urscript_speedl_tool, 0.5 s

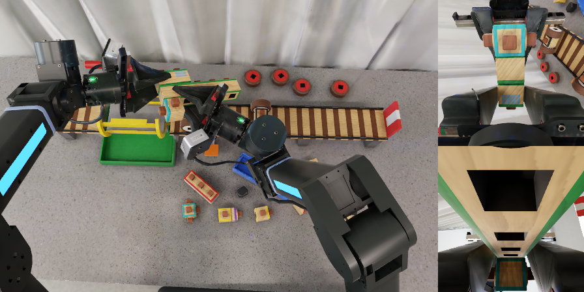R -85 550 296, -87 -15 47, -27 94 -19, 31. L -112 547 323, 90 32 31, -28 95 -16, 31. Camera 845, -1 94 33, 100 1 0

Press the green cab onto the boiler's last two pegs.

speedl(in_tool([-0.001, 0.000, 0.000, 0.00, -0.01, 0.00]), a=5) # right
rq_move(254) # right
speedl(in_tool([0.002, 0.000, 0.003, -0.04, 0.06, -0.10]), a=5) # left
rq_move(255) # left
